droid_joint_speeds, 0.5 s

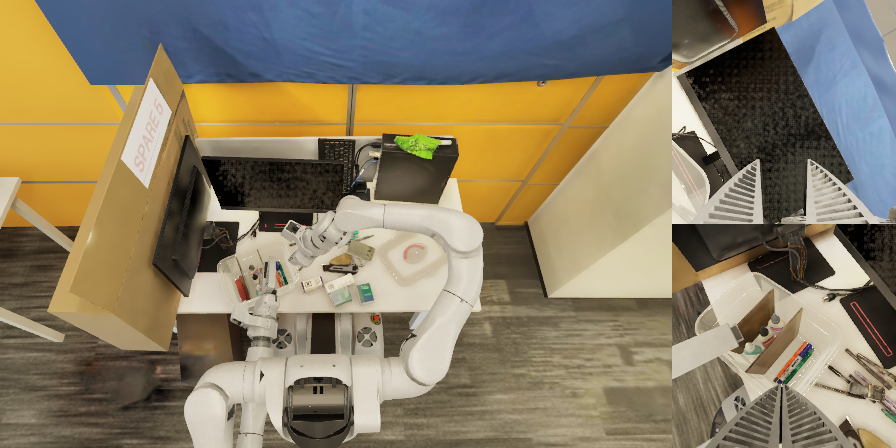R joints 26 -34 -103 -116 133 -52 -27, 414 93 274, 16 40 -90, 88 -48 -6, 0. L joints 152 -3 12 -148 -50 -5 -7, 392 163 297, 100 -4 0, -2 -46 89, 41. Camera -130 -25 1473, 49 -2 -87, -3 -100 1

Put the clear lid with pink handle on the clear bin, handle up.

[-0.07, -0.14, 0.03, 0.04, -0.72, -0.29, 0.57, 0.80, 0.00, 0.00, 0.00, 0.00, 0.00, 0.00, 0.00, 0.65]
